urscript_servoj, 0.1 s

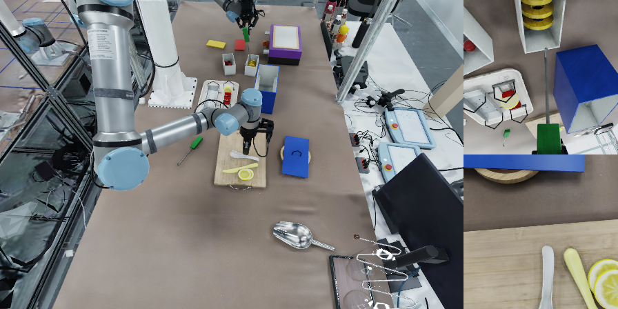R joints 50 -87 106 -76 122 55, 450 -471 105, 0 0 -100, -10 -100 0, 56. L joints -49 -101 -96 -176 -135 -173, 416 236 263, 3 -81 -59, 96 -14 24, 26. Camera 419 -1121 994, -3 57 -82, 100 7 1
servoj([0.8814, -1.5205, 1.8472, -1.3300, 2.1283, 0.9590]) # right
rq_move(91) # right
servoj([-0.8500, -1.7713, -1.6811, -3.0768, -2.3515, -3.0274]) # left
rq_move(180) # left

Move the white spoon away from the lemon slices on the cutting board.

servoj([0.8601, -1.5106, 1.8023, -1.2845, 2.1168, 1.0145]) # right
rq_move(139) # right
rq_move(255) # left
